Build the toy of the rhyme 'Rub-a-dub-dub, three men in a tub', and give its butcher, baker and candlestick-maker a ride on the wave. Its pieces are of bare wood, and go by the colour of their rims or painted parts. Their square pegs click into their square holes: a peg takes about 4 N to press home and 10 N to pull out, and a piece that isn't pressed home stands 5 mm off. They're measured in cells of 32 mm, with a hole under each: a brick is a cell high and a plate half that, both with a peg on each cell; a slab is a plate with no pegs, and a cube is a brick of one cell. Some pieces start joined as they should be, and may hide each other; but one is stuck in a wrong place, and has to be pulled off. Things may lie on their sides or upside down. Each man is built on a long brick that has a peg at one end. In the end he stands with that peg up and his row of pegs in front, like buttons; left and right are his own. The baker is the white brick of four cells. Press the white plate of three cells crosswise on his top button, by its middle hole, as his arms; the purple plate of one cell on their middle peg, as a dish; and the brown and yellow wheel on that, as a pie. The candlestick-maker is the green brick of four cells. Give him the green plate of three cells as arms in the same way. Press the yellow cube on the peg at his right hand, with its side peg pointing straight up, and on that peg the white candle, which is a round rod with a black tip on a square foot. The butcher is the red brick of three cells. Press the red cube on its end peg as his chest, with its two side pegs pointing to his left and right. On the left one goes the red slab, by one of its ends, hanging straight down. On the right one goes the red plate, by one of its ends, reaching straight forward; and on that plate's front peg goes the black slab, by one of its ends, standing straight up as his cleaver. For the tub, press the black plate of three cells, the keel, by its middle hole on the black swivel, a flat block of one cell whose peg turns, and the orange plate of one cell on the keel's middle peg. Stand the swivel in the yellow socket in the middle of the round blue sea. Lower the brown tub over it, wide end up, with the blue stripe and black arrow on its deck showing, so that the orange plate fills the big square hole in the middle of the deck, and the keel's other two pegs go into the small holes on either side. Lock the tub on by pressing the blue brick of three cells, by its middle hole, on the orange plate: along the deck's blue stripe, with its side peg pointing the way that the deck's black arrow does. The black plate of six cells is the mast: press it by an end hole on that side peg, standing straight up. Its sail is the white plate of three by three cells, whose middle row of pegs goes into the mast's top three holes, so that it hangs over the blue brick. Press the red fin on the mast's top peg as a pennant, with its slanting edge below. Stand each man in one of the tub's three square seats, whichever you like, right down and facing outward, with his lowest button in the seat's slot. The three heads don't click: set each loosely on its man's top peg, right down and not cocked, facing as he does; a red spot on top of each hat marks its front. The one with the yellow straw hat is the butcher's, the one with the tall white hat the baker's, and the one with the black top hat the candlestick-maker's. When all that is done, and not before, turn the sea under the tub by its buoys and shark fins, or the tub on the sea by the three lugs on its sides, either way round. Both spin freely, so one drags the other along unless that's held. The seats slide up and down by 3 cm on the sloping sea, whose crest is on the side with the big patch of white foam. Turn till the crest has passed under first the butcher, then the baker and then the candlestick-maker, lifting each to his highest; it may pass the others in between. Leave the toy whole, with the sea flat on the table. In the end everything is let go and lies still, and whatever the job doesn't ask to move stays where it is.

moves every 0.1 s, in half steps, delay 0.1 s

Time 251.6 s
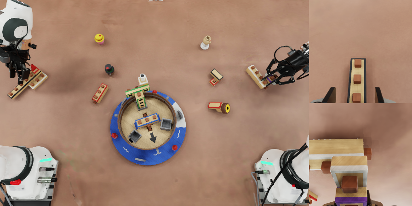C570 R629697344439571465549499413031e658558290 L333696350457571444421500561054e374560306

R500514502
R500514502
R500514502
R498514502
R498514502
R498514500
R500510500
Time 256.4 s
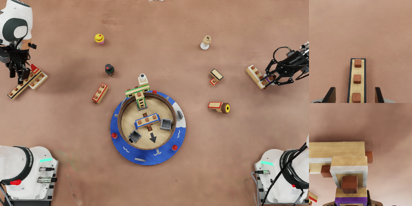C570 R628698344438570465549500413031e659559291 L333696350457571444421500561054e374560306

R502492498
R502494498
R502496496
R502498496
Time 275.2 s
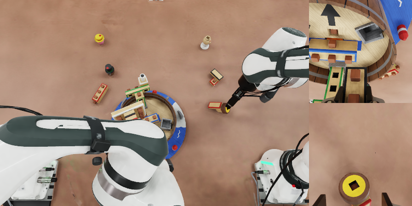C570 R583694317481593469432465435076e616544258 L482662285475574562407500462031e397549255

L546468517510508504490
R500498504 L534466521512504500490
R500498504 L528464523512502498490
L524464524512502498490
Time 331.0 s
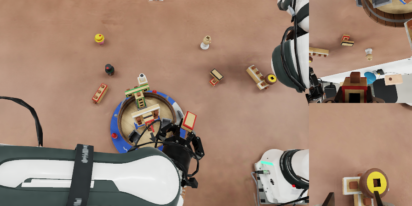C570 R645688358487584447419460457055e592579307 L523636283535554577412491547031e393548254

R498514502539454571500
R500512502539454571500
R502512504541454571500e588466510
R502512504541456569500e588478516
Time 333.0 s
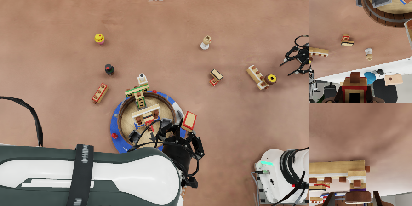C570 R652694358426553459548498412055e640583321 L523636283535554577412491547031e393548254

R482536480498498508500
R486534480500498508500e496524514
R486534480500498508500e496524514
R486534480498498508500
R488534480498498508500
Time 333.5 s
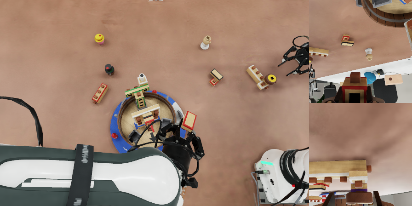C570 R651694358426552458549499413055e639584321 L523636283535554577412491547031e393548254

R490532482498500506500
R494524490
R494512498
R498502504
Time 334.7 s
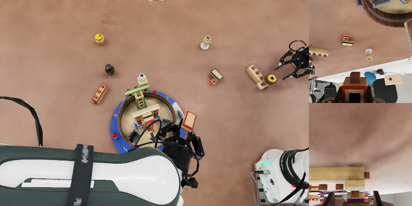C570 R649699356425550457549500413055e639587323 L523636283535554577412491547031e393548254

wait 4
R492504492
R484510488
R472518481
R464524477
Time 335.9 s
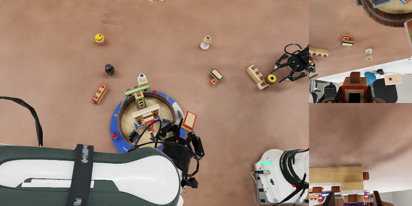C570 R645701352424548456549498413055e636587323 L523636283535554577412491547031e393548254

R478518490506500500500
R480518490506500500500
R480518490506502498500
R480520490506502498500
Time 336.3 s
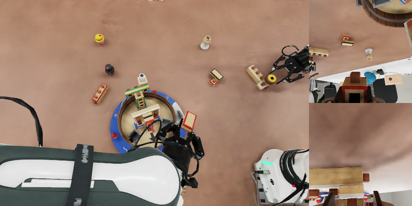C570 R642702351425548455550498413055e635586323 L523636283535554577412491547031e393548254

R482518492506502498500
R486514494506500498500
R490512496506500498500
R492510498506500498500
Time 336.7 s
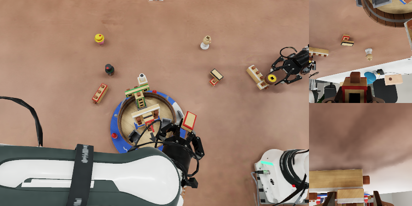C570 R641703350425548456550498413055e634586323 L523636283535554577412491547031e393548254

R494510500506500498500
R494510498506500500500
R494508498
R494504498
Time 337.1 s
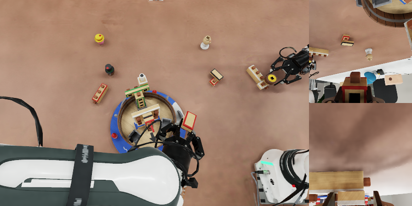C570 R640704350425549456550499413055e634585322 L523636283535554577412491547031e393548254

hold
hold
hold
hold
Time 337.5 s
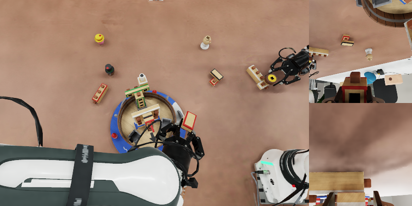C570 R640704350425550457550500413055e634585322 L523636283535554577412491547031e393548254

hold
hold
R502502500500500500460 L498494494
R502502500500500500460 L494488486
R502502500500500500460 L490482500
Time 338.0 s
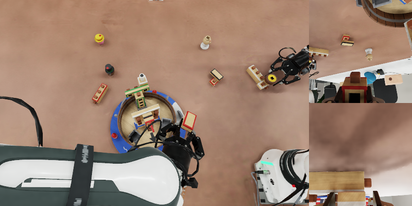C570 R640704350425550457550500413046e634585322 L523636283535554577412491547031e393548254

R502502500500500500462 L486476516
R502502500500500500468 L487474556
R502502500500500500468 L488474594
R502492500500500500468 L481478632
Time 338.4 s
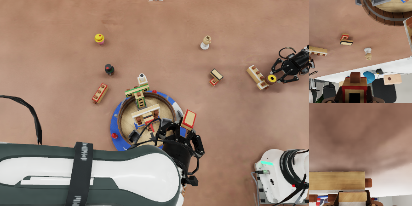C570 R640704350425550457550500413032e634584322 L522635286534553577411491545031e393548255

R502480500 L473482653
R502454500 L439486655498506502490
R502428500 L407490648498506502490
R492392486492490496490 L375488629500508502490
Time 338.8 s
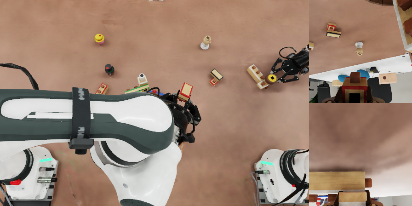C570 R640703350425550458549501413032e633583321 L520634310533553578410492544031e391547259

R479366470482478494490 L354486613500508500490
R465344451472460489490 L340486599500508500490
R455334439466448483490 L332486589498508500490
R459334431464436477490 L328488582498506500490
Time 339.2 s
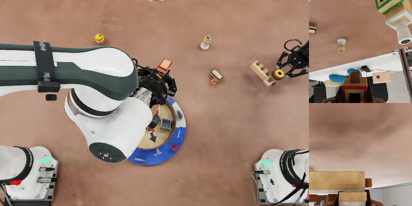C570 R638687347430548447559496419032e630576316 L503634331533553578411491544031e379544261

R469336431461428471490 L326490578498506500490
R479348434465424465490 L325490572498506500490e375500457
R485360436467422461490e445456445 L325492568498506500490e383506450
R485380440473422459490e447456441 L325492564498506500490
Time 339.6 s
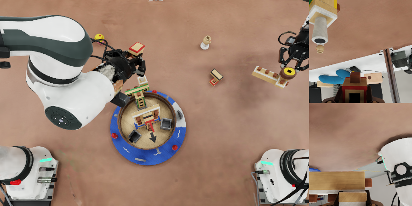C570 R631665337460544420582478447032e621567308 L480634347533554578411491544031e364543260

R483394442477420458490 L325492560500506500490
R483408448485420456490 L325496552500506498490
R481420448489420456490 L325498546500506498490
R481432452495420456490 L329504532498504496490
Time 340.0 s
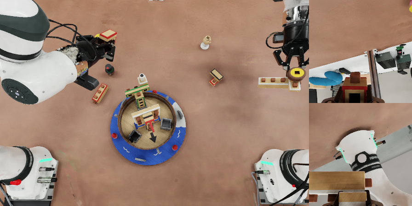C570 R627651329504539408591460487032e613561299 L455635361533554578411489545031e353544256

R483440456501420458490 L332506519498504494490
R483446466507420460490 L350510499498504494490
R484454476513418462490 L366512481498504492490e419532440
R482462490519418466490 L387516456500504492490e420536428
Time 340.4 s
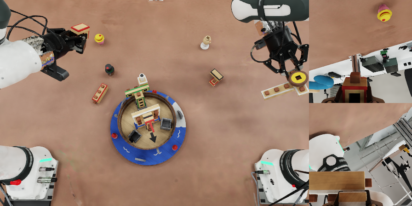C570 R622645324548533419580445525032e606556289 L430638369533555577412488546031e343547252

R480468498523416468490 L401518440500502492490
R472472507527416471490 L408522422500502492490
R466474513529416473490 L410526412502502492490
R458476517534416477490 L420520412502504490490
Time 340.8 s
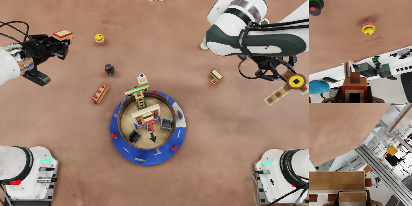C570 R615642323584529454552432551032e604552277 L411644364532556576412488545031e335551244

R450476521536416481490 L432514417504504490490
R440478523538416487490 L457502431504504490490
R431480525538416491490 L475494445504504492490
R418480524538414495490 L493490458504506494490
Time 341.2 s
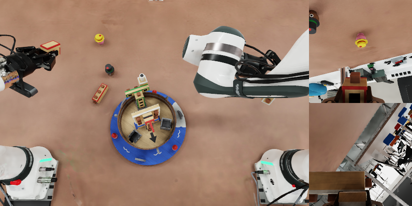C570 R607641325596527492527423558032e605549268 L401648358532556576411490544031e329555235

R410480520540414497490 L503488468504508496490e469534459
R398478514540414501490 L507488472504508496490e469530467
R390478508540414505490 L511488474504508496490
R380476500538414509490 L517486474504508496490
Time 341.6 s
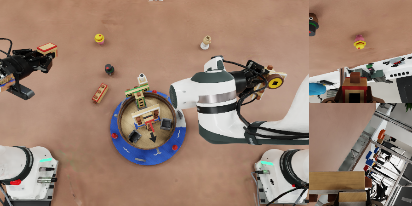C570 R592642326590524537502414551032e607547260 L399649356532556577411491544031e327557232

R372476495538414513490 L519484474504508496490
R364476481536416517490 L518484478504506496490
R355474471534416519490 L512484486504504496490
R351474457532416521490 L506486494
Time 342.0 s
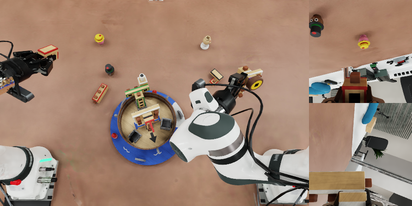C570 R573642323564520574488407536032e611545254 L401648353535555576412491547031e326559230

R347474447530416523490 L500492498
R349474435529420525490 L496498502e492506496
R348472425527422525490 L496504502e496502502
R350472415523424526490 L494506504
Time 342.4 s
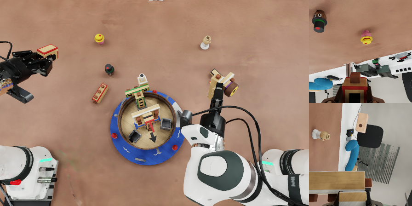C570 R551642315527514595485403518032e613545249 L401646352536553577412491548031e324561228

R350472407521426526490 L496504502
R360474407517434526490 L500504502
R370476407515440526490
R388484416512450522490
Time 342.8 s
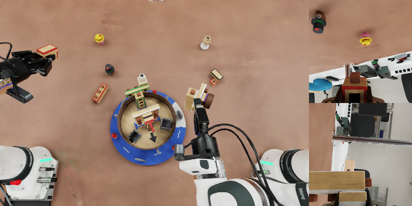C570 R530641301490507599490401507032e613545246 L401646353536554576412492547031e323561228

R400494426510458520490
R423510446508470516490
R437524459506478514490
R453534475504486510490
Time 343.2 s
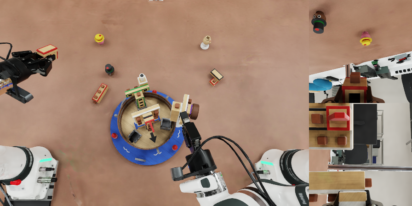C570 R519642291470503595496400502032e611545245 L401646353536554576412492547031e323561228

R462538485504492510490
R466536489504494510490
R466532491504496510490
R466522491506496510490
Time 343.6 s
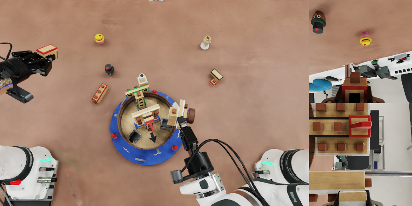C570 R518649290468504595496400503032e606547244 L401646353536554577412491547031e323561228

R466514493506498510490
R468502493506498510490
R468496493506498510490
R470490493506498510490e470512509
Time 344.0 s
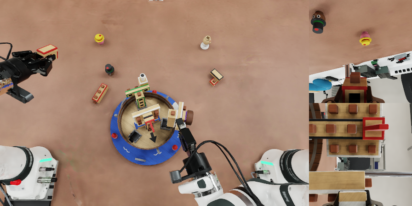C570 R518653289467504594496400503032e601548244 L401646353536553577412491547031e323561228

R472486495506498510490
R472486497506498510490
R472486501506498510490
R476490500504500508490
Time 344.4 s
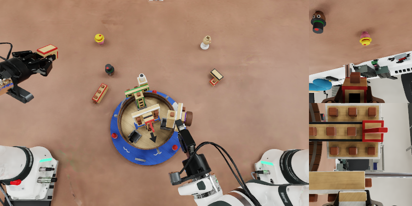C570 R517652288467502594497400501032e599549245 L401646353536553577412491547031e323561228

R482496500
R490500498
hold
hold
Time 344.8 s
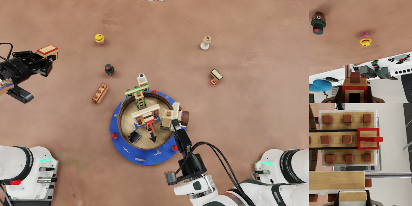C570 R514652289467500594500400500032e597550245 L401647353536554576412491547031e323561228

R504496500
R504496500 L500496502
R504496502 L500496502
R504496502 L500496502
R504496502
R504496502
R504496500
R504496500
R504496500
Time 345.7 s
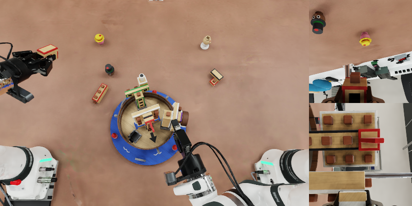C570 R514652288467500594500400500032e596550245 L401647353535554577412491547031e324561228

R504496500
R504496500
R504500502
R506504502502498500490
R504506500
R502508500
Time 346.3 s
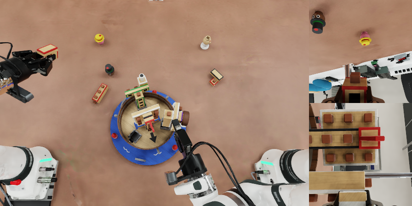C570 R515652289467500594500400500032e596550245 L401646353535554577412491547031e324561228

R500508500
R498506498
R498506498
R496506498
R496506498
R496506498
R498508498
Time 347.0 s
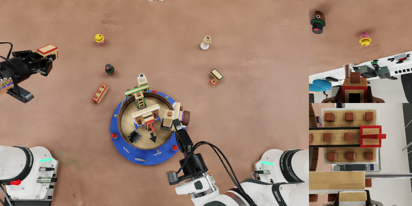C570 R515652289466499594500400499032e596550245 L401647353535554577412491547031e324561228

R498508500
R498510500
R498510498
R498510498
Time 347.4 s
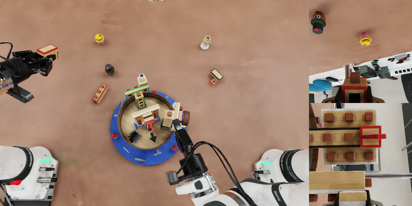C570 R515653289466499594500400499032e596550245 L401647353536554576412491547031e324561228

R498508498
R496506498
R496506498
R496506498
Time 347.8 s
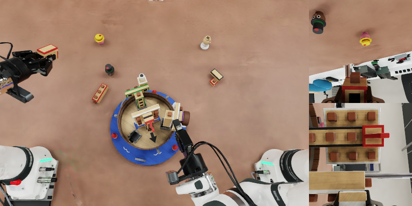C570 R515653289466499594500400499032e595551246 L401647353536554576412491547031e324561228

R496506498
R496506498
R496506498
R494506498
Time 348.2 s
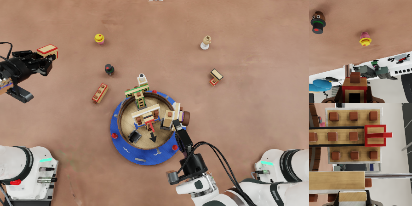C570 R515654289466499594500400499032e594551246 L401647353536554576412491547031e324561228

R496508498
R498510500
R498510500
R500512500
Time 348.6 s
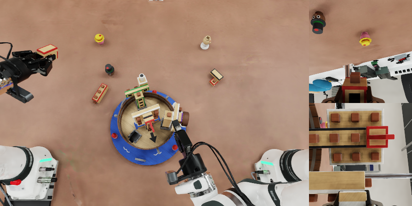C570 R515655289466499594500400499032e593552246 L401647353536554576412491547031e324561228

R500514500
R500512500
R500510500
R502506500
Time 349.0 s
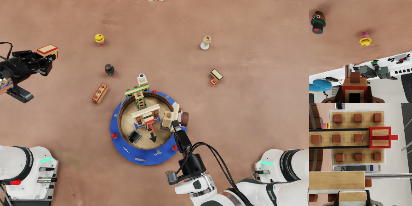C570 R515656289466499594501400499032e592552246 L401647353536554576412491547031e324561228

R502504500
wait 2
R502510500
R500516500498502498490
R500518500
R500520500
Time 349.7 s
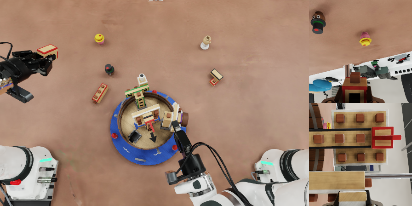C570 R514657289466499594500400499032e591553246 L401647353536554576412491547031e324561228

R502522500
R502518498
R502516498
R502516498
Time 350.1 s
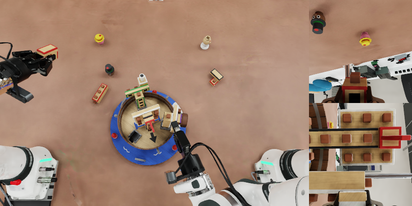C570 R514660289466500594500400500032e589554246 L401647353536554576412491547031e324561228

R502512498
R502510498
R502506500
hold
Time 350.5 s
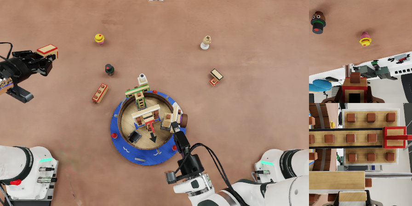C570 R514661289467500594500400500032e587555246 L401647353536554576412491547031e324561228

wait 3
R502500500
R502496500
R502496500500500500523
R502496500500500500523
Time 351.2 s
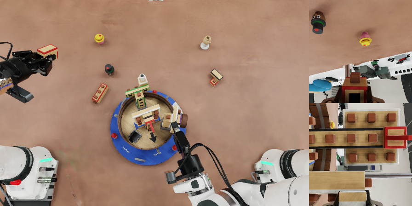C570 R514661289467500594500400499032e587555246 L401647353536554576412491547031e324561228

R502496500500500500523
R502496500500500500517
R502496500
R502496500
